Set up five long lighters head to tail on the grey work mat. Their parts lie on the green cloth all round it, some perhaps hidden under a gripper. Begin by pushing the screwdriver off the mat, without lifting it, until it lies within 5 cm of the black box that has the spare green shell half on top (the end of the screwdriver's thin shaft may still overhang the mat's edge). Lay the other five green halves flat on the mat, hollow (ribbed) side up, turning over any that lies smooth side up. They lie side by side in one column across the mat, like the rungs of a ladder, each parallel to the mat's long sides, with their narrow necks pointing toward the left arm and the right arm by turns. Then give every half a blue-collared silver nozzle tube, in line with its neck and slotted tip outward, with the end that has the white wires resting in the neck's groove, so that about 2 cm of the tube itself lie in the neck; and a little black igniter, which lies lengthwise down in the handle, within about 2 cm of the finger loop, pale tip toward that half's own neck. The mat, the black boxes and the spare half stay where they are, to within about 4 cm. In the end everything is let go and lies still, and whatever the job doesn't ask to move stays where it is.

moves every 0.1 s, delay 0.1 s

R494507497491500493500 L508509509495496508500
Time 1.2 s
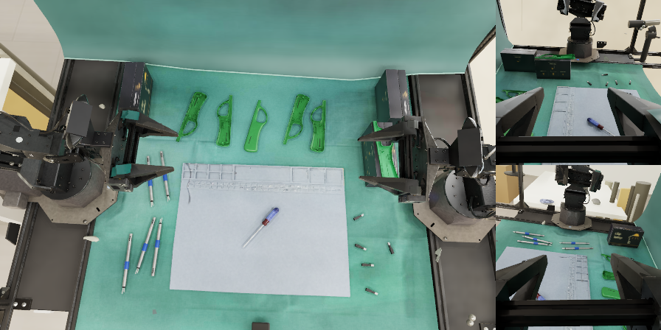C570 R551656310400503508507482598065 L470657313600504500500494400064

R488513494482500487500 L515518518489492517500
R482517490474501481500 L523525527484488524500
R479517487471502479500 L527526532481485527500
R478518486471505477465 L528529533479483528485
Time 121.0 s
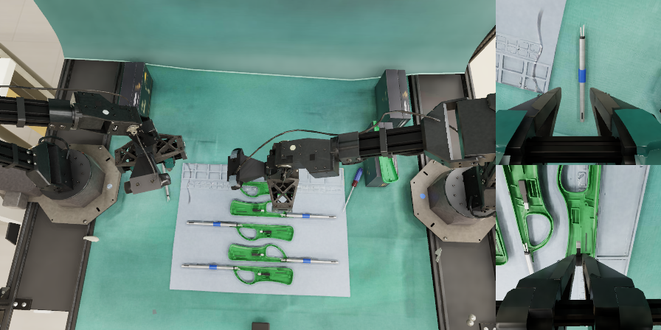C570 R520719314502600503502497600005 L449714319511598485403507477028

R483498502500501504496 L493507497498500504500
R487494502500501504496 L493507497498499504500
R489492502500501504496 L495505498499499503500
R490491502500501504496 L497503499
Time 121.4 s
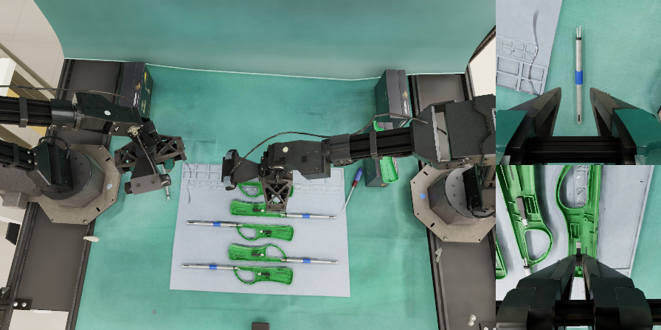C570 R518721314502600503503497600005 L448715319509598484403505477028

R490490502500500504496 L498502499
R491490502500500504496
R492492502500500503496
R495494501
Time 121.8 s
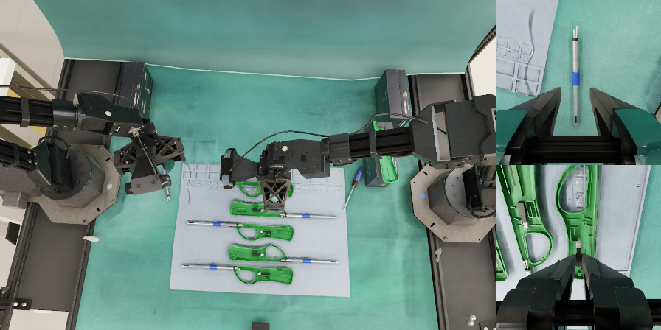C570 R516720314501600503504497600005 L447716318507598484403503476028

R498496501
R499497500
R499497499
R500497500
R500498500
R500498500
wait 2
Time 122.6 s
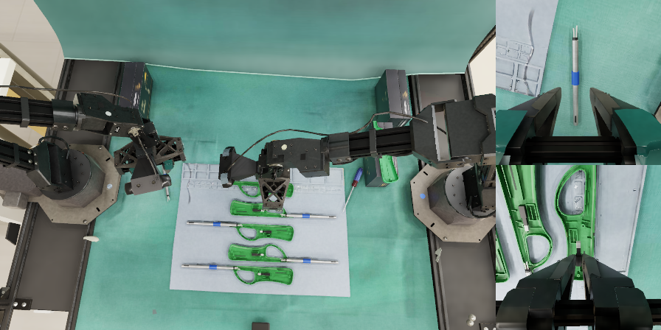C570 R515719315500600503504497600005 L447716319507598484403503476028

hold
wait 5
R499502500 L501505500
R498504501 L501510500
R496507501 L500518499
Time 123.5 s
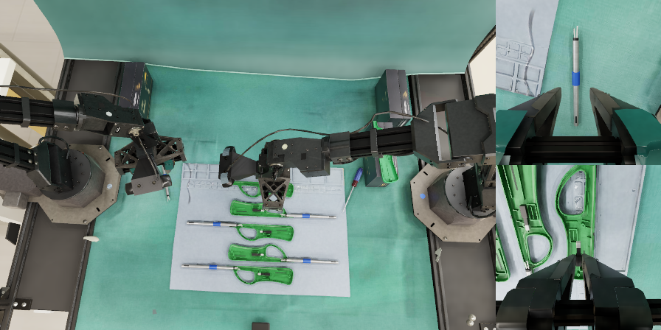C570 R515719315499600503504497600005 L448717319507598484403504476028

R494511501500499500496 L499523499
R494514501 L498524499
R495517501 L499522499
R496515501 L498517499
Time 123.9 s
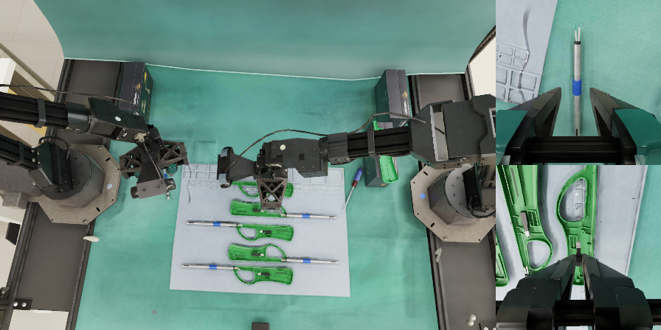C570 R513720315498600503503497600005 L448724319508598484403504475028

R497512501 L498513499
R498509501 L498508500
R499508501 L497506500
R500509501 L498503500
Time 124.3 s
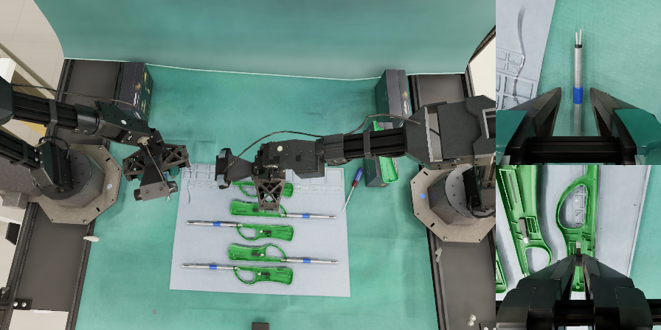C570 R512722315498600503502497600005 L448728319508598484403504475028

R500508501 L497502499
R500508501 L497501499
R500506501 L497501499
R500502501 L497501499
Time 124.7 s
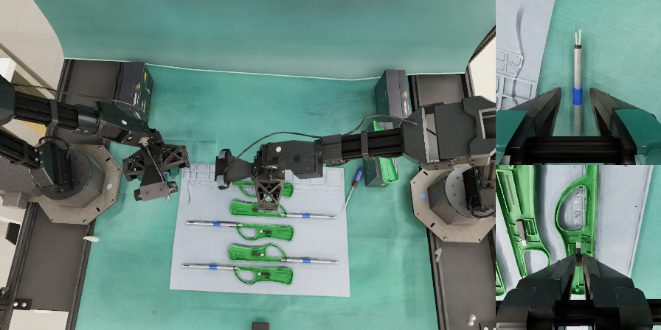C570 R512723315499600503502497600005 L448728318508598484403504475028

hold
hold
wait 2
R499502499 L499500500500501499472
R499504500 L499501500500501500472
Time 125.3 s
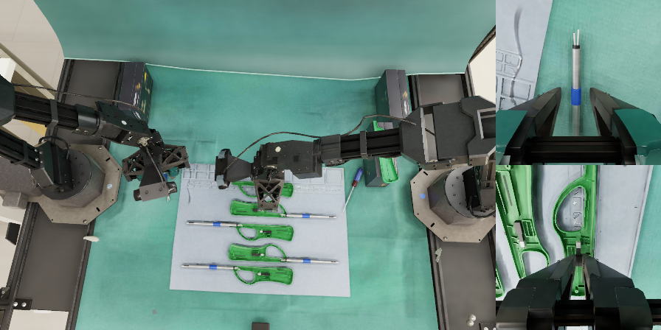C570 R512724315499600503503497600005 L448728318507598484403503476022

R499504500 L499501500500500500486
R499503500 L499499500500500500493
R500502499500500500514 L503493502500500498493
R500501500500500500507 L507487503501500497493
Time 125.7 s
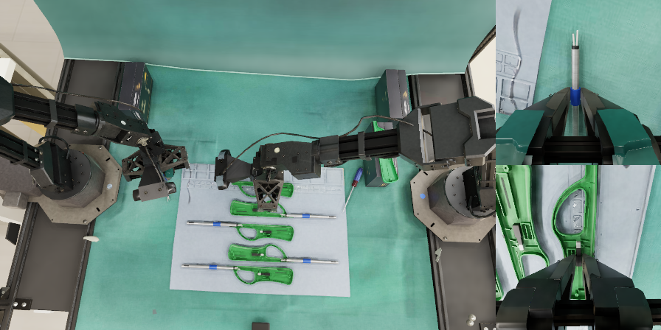C570 R512725315499600503503497600006 L448728318508598484403504476009

L507476503501499497493
L507467503501498498493
R500495500 L513467503500487498493
R499489500500500501500 L519472503500477499493
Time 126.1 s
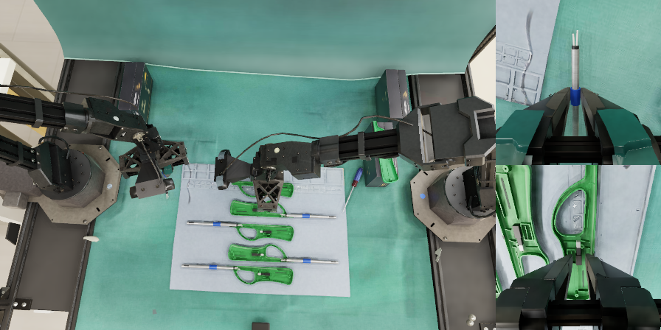C570 R512725315499600503503497600012 L449721318509598484404505473009

R502476499 L525481502500470499493
R502463498500499503500 L529486502500467498493
R521455485500493506500 L531491503500466498493
R541455473500488508500 L531495503500465498493
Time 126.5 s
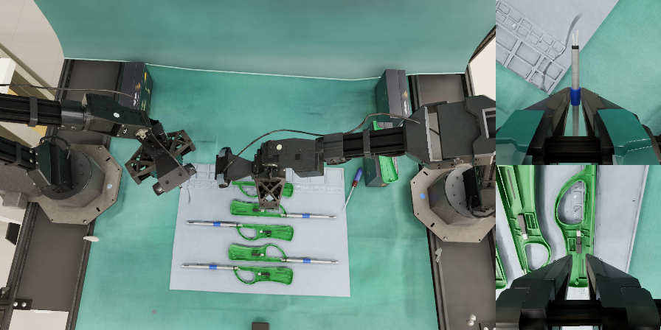C570 R514719315499600503502497600012 L457715318514598488421503439009

R560465461499484509529 L532497503500465498493
R568474455499482509529 L532498502501466498493
R572479455498481508517 L533500503501466498493
R573482457498481508500 L535501503501465497493
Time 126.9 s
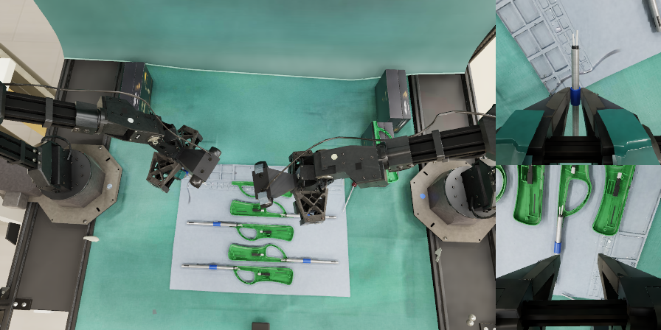C570 R531706302487599501484497599039 L466716319517598495457502410009

R573484458497482507500 L534502504501471497493
R574487458497483506500 L532502503501476497493
R569493461497486505500 L528505504501485497493
R566498463498488503500 L526507504501491497493
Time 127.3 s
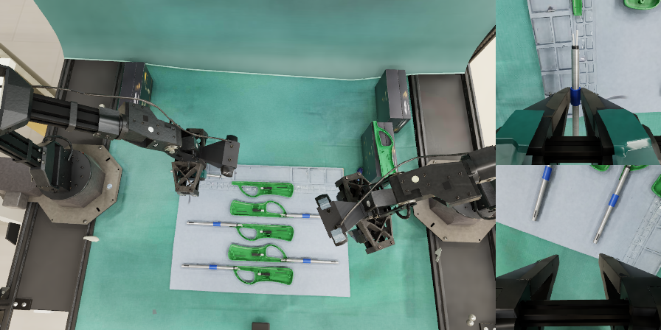C570 R554698286477597494464497593040 L476718320517598501492502400009

R552503473500492501500 L521506503501496497493
R541506480500494500500 L519505503501498497493
R529508488501497499500 L514501502
R522508492501498498500 L510497502
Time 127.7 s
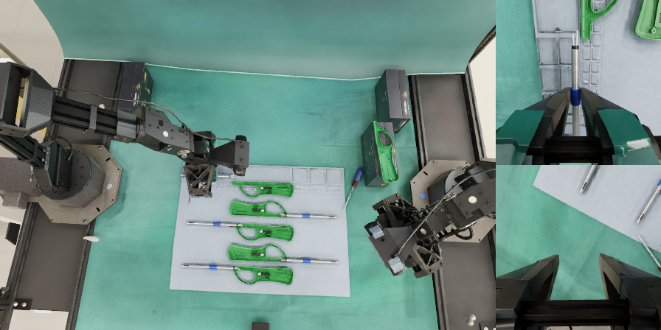C570 R570696275473596489456498590040 L481722320517598502498503400009

R514507497502498498500 L508494502
R509507500502499498500 L508495502
R506507502 L508494502
R506508502502500497500 L508494502
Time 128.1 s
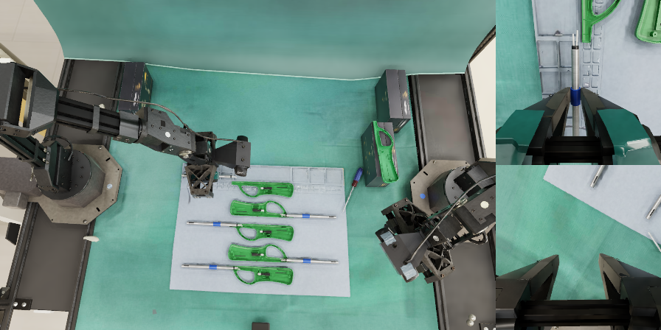C570 R573696273472595489455497589040 L482723320518598502498503400009

R505508501502499497500 L505496501
R505508501 L503497501
R504506500 L502497500
R503505500 L502497500
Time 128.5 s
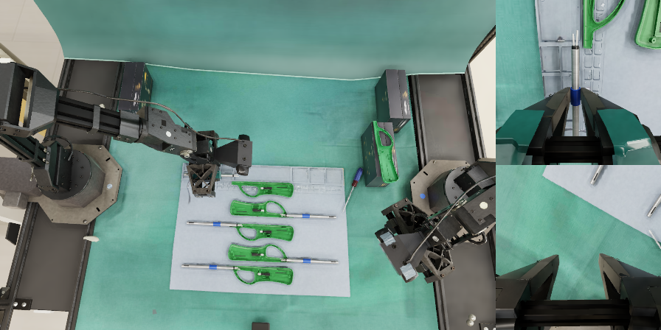C570 R573697273474596489454497589040 L483722320519598503498503400009

R502503500
R501502501
hold
hold
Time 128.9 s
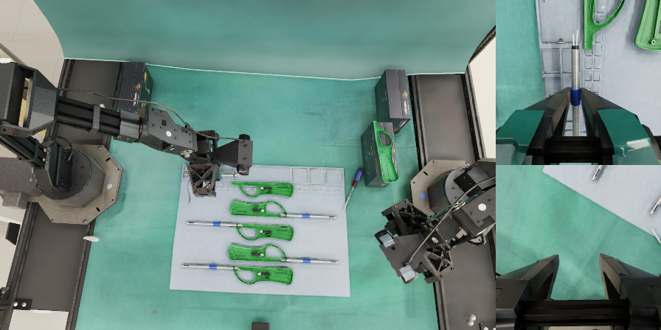C570 R574698273475596490454497589040 L483722320520598503498503400009

hold
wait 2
L501501496
L502503492
L504505490
